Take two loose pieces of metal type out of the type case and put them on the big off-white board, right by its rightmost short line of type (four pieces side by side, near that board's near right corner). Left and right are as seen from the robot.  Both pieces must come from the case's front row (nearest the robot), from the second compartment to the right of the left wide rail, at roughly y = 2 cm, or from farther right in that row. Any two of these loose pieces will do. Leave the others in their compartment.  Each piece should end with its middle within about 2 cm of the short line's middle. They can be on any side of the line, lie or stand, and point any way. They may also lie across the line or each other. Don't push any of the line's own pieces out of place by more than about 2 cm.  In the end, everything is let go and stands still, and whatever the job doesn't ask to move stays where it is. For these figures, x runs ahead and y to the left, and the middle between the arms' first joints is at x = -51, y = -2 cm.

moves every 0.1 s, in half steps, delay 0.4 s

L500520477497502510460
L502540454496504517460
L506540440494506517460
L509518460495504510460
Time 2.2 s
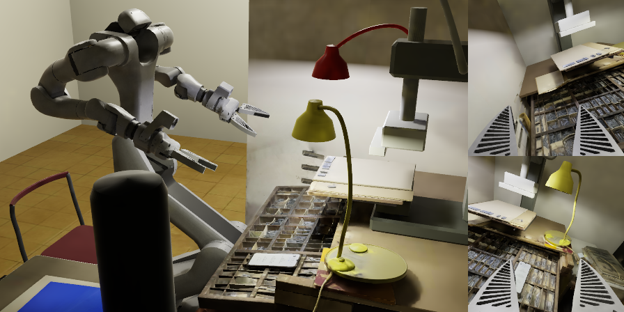C520 R485652628588536468479469407119e351616719 L529657754587540470456530415109e399605838

L509518462497504510460
L503536452497504514466
L507540444495506515482
L511522466497504510495
L511522466499502509500
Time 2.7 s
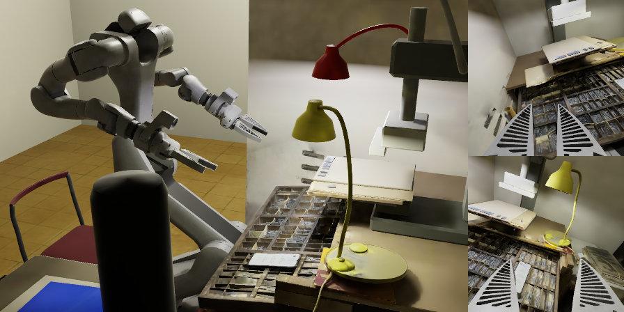C520 R485652628588536468479469407119e351616719 L528667742579551465450519416020e407618835

L504538454497504514500e558554472
L509542450497504514500e565554467
L512542451499504513500
L510542447499504515500
L512542446499504515500
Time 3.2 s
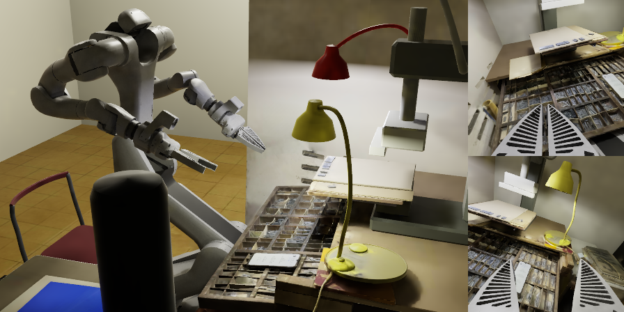C520 R485652628588536468479469407119e351616719 L528676732571559460445511417006e417631828

L513522465499504509500e549524477
L511522466499504509500e551518481
L510538458500504513500
L508544446501506515500
L509522467501504508500
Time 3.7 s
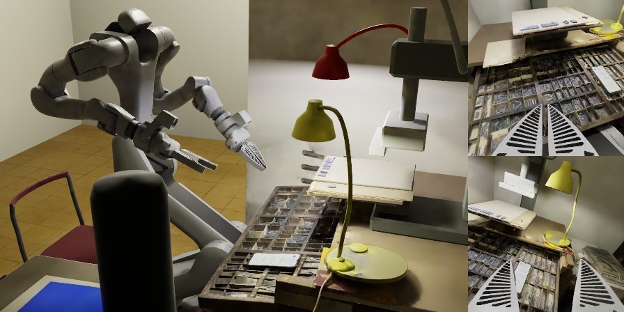C520 R485652628588536468479469407119e351616719 L528687720560567457440502420006e430643818

L509522467500504511500e550510479
L504538454502506516500e569508474
L514544452504506516500
L517522472501502508500
L514522469503504509500
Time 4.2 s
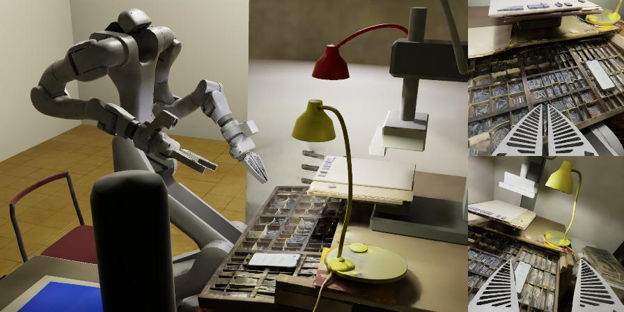C520 R485652628588536468479469407119e351616719 L528697710550574455437495422006e442648810

L503536452504508518500e593486474
L517536455506508517500
L528528460510506520500
L516526451512510526500e630456447
L530506476513504519500
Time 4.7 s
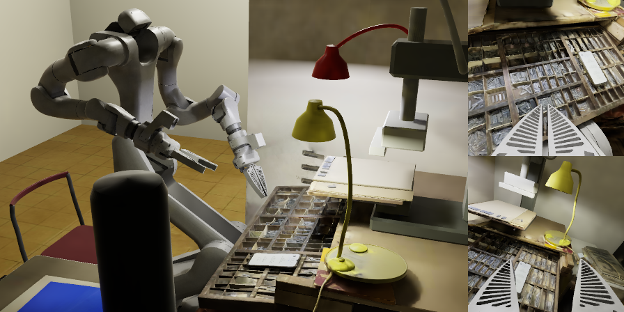C520 R485652628588536468479469407119e351616719 L528709697534582455434487426006e462647802

L535486498516498513500
L512484508515494512500e662330534
L547480553520478501500e652298535
L552482560519468493500e619308511
L542486550517464489500e596324477
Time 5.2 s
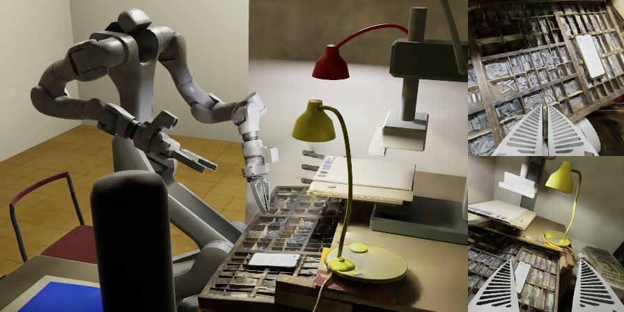C520 R485652628588536468479469407119e351616719 L522714687511591461432478430006e489632794

L531502538517460487500e581348438
L528508524513462484500e565374410
L534500511510470486500e543410420
L534496494506480487500e527442428
L520500484503488490500
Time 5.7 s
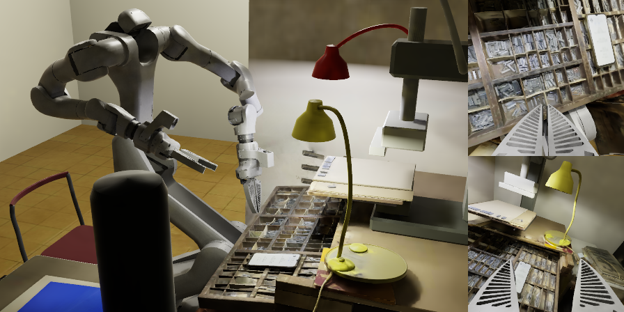C520 R485652628588536468479469407119e351616719 L520719697515596478447490416006e512603790

L502510489502490495500
L498512494501492497500
L500510494502494499500
L497510499504494499500e502482461
L497508499e504478458
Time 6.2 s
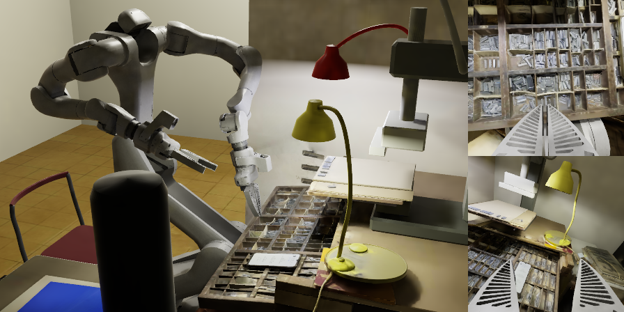C520 R485652628588536468479469407119e351616719 L522722697524596487459498409006e518591776

L505500490499496498500
L504502492501496497500
L497508499502496499500e500488466
L496508500e500486472
L509494490
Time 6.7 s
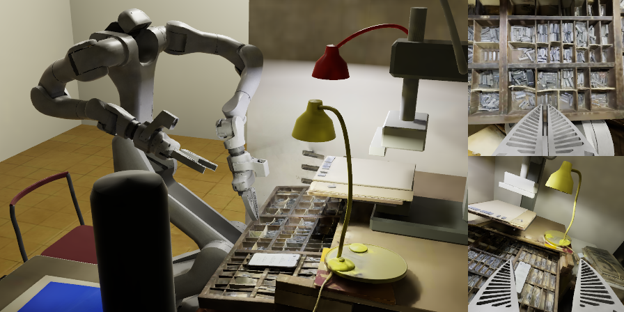C520 R485652628588536468479469407119e351616719 L521725697525596489463500407006e519589769

L506494493
L501496497
L501496497
hold
hold
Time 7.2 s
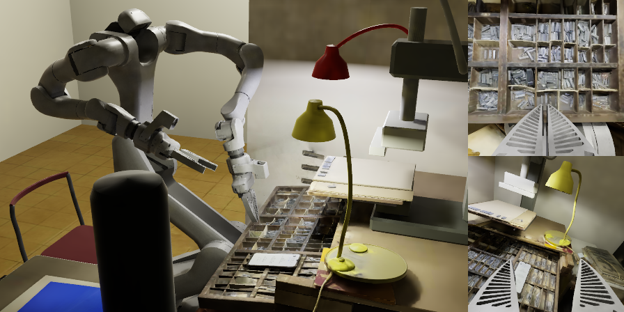C520 R485652628588536468479469407119e351616719 L521726697526596491464501407006e519588765

L500506494
L502512489502498499500
L502518493e496492461
L499520498e496486461
L510510492
L511512494
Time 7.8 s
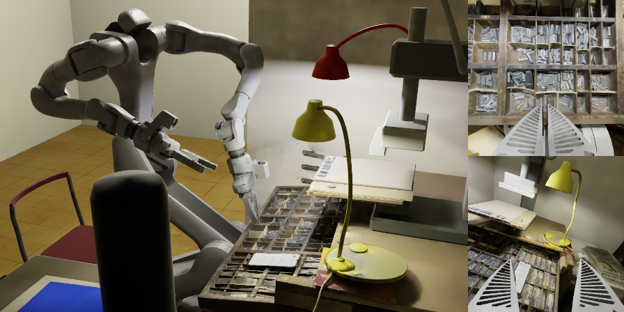C520 R485652628588536468479469407119e351616719 L522727695527596491465501406006e519588763

L505518502
L500522504e494488466
L497522503e492486460
L512508491
L507506495
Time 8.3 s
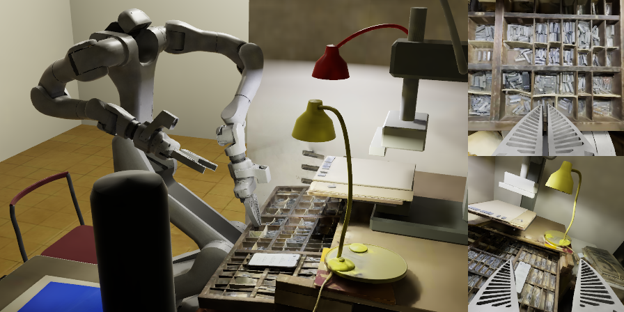C520 R485652628588536468479469407119e351616719 L523730695527596491466501406006e518587757

L501510504
L499514503e493492475
L499516503e491490469
L508506493
L507506497
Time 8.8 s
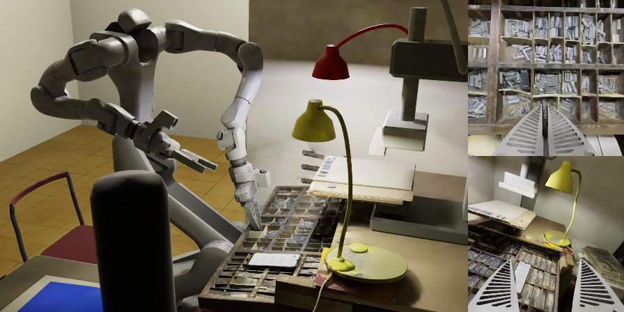C520 R485652628588536468479469407119e351616719 L523734695527596491466501406006e516586752

L501506504
L499504503
L497504503
L497504503
L497504503
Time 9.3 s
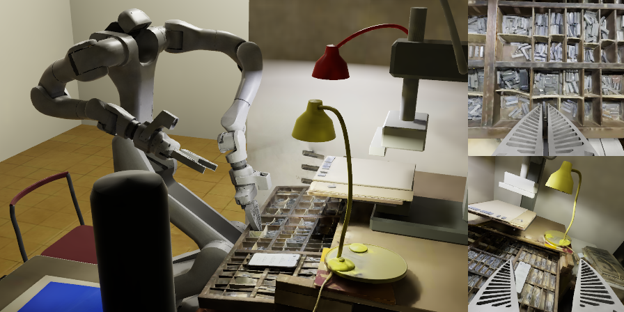C520 R485652628588536468479469407119e351616719 L524736695527596491466501406006e515585749

L497504503
L497504503
L497504503
L499504503
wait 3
L496504501
L495506504
L498504501
hold
hold
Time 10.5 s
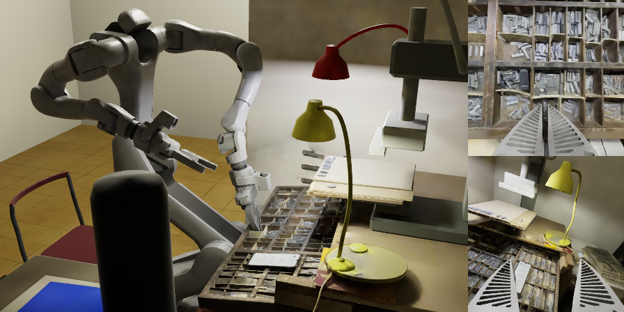C520 R485652628588536468479469407119e351616719 L523737695526596492466501406006e515586749

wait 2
L502500499
L502502499
L502504499
hold
L502502499e495494487
Le494492485
L505496496
L505498496
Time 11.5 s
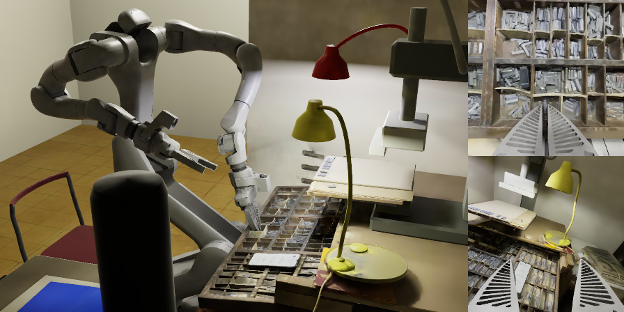C520 R485652628588536468479469407119e351616719 L523738696526596492466501406006e515586748

L506498498
L506498498
L506498498
L506498498
L506498498
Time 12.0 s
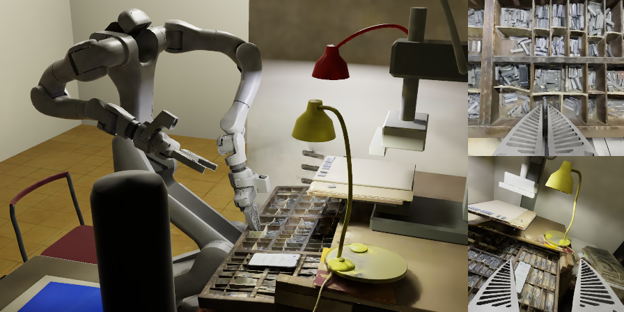C520 R485652628588536468479469407119e351616719 L522739696526596492465502406006e515586747

L506498498
L506498498499500498494
L506498498499500498494
L504498499
L504498499
L504498499
L504498500
L504498500
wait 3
L500486500
L498474501
L498452501
L498434501
L511414489
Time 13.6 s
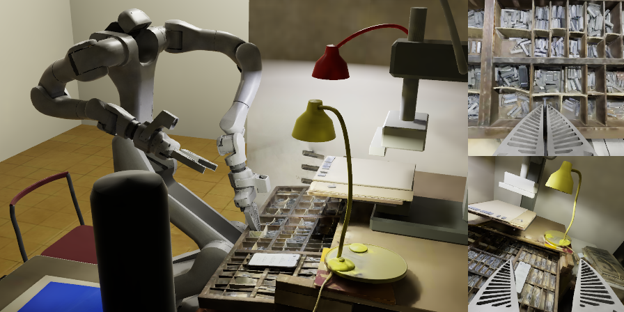C520 R485652628588536468479469407119e351616719 L522737696526596492465501406002e515583748

L522402479496498500498
L529398470495498498498
L534400470495498498498
L536402465495500498498
L538404465497500497498
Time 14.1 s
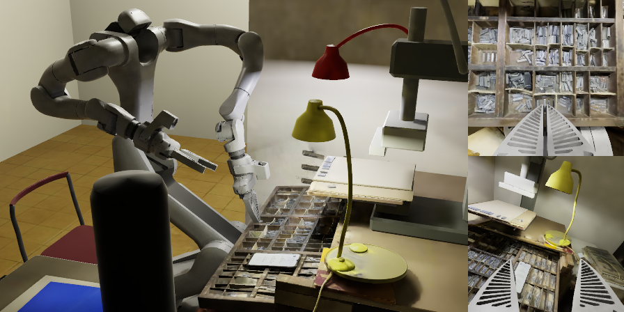C520 R485652628588536468479469407119e351616719 L524719693527596490465500406002e516571751

L541406461497500497498
L543410461495500498498e496458523
L546410462494498496498e495464521
L546414464
L549416458497498497498
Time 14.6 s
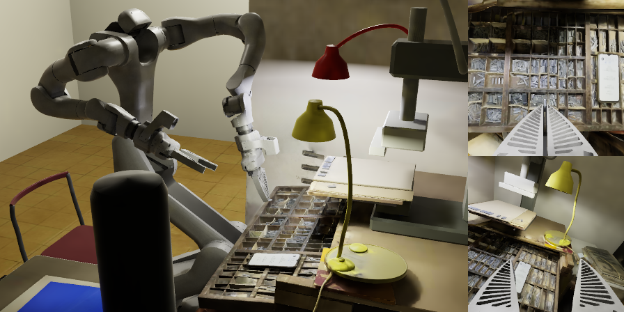C520 R485652628588536468479469407119e351616719 L532695683529595486465497406002e516556756

L552416455495500498498
L552420455495500498498
L555422454
L559432452497500499498
L565436450495500498498e497504480
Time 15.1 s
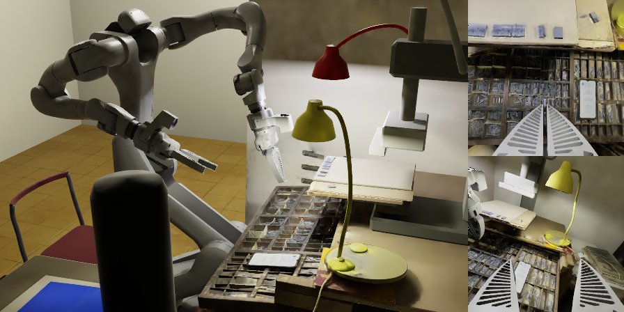C520 R485652628588536468479469407119e351616719 L543676673531593482466494406002e514548757

L550464462e501514485
L534496481
L522506490
L519500487498502501498
L513500489
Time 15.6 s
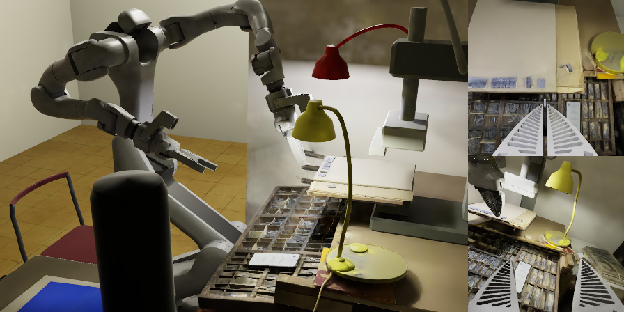C520 R485652628588536468479469407119e351616719 L560659661533592479467491406002e512545754

L509502490
L507502491
L505502492
L505500492499500498498
L505500492
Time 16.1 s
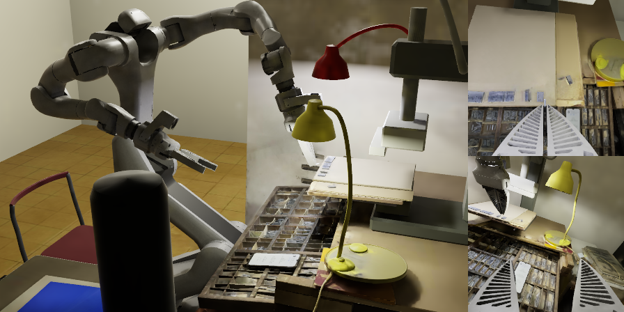C520 R485652628588536468479469407119e351616719 L564659659533592478467490406002e511547751

L506502493
L502502495
L497502497
L497502497
L497502497
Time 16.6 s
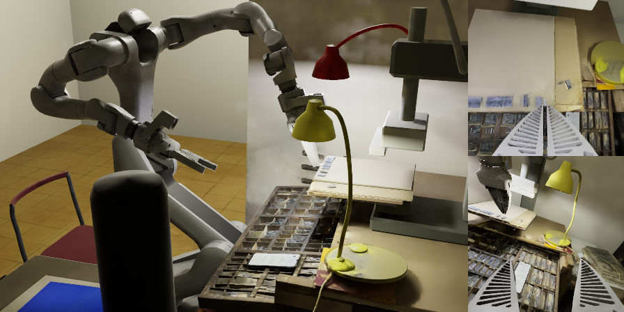C520 R485652628588536468479469407119e351616719 L567659658534591478467490406002e511548749

L497502497
L496502500
L496502500
L497500497
L497500499
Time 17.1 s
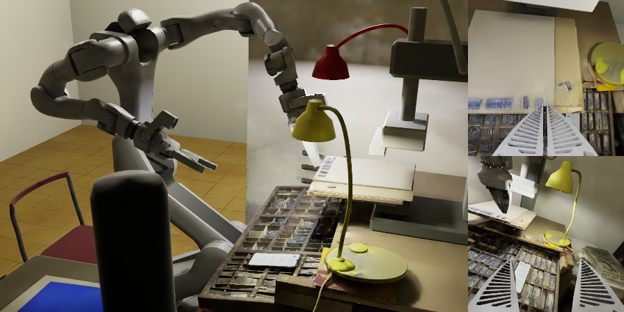C520 R485652628588536468479469407119e351616719 L567659658534591478467490406002e511548749

hold
L499512498
L501520497
L500524500
L498516501
L499512498
L499514498
L500516500
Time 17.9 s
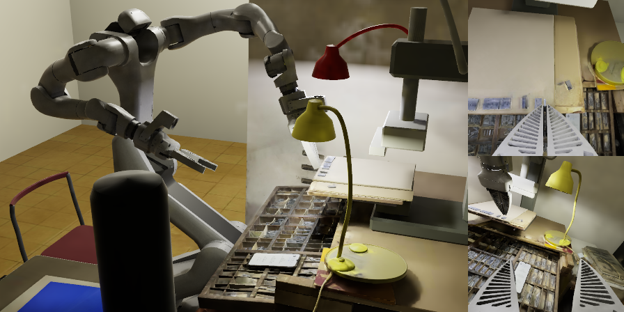C520 R485652628588536468479469407119e351616719 L567661657534591478466490406002e511549748

L500514500
L500510500e506514504
L498510501e506514504
L497514503
L499510503501500502514
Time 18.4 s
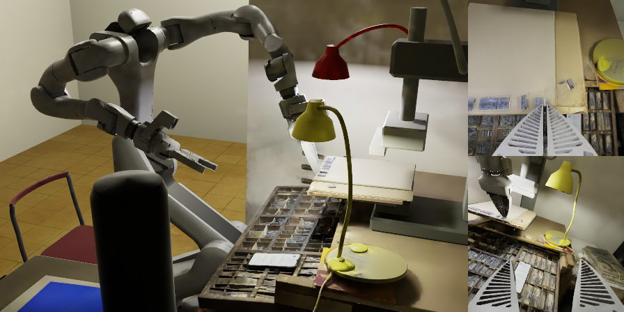C520 R485652628588536468479469407119e351616719 L567664657534591478466490406002e512551748

L499506503500500500508
L498504501500500500505
hold
hold
hold
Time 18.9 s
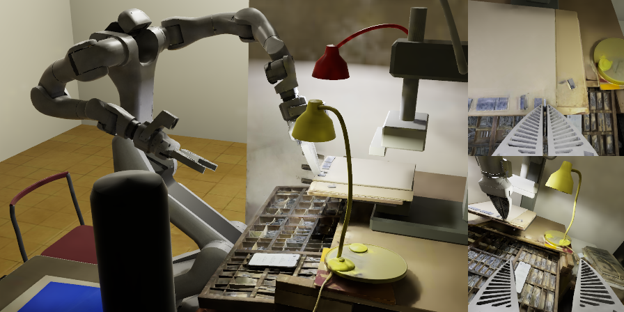C520 R485652628588536468479469407119e351616719 L567665657534591478466490406010e512552748

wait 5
L494478502
L489456504
L465468515500500500522
L446492527500500500522
L440506533498500501512
L447520535
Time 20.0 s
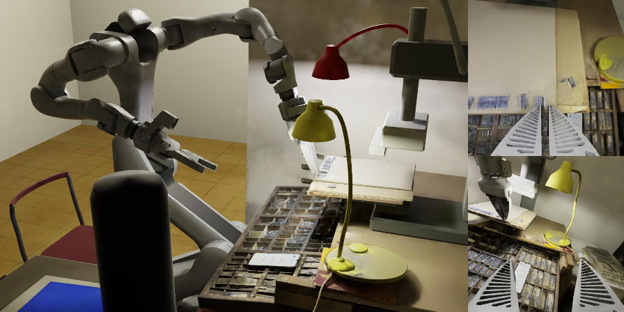C520 R485652628588536468479469407119e351616719 L565662658534592478466490407014e513551751

L453532535
L455538534
L472524521
L472530521501500504500
L465542526500500504500e504506511
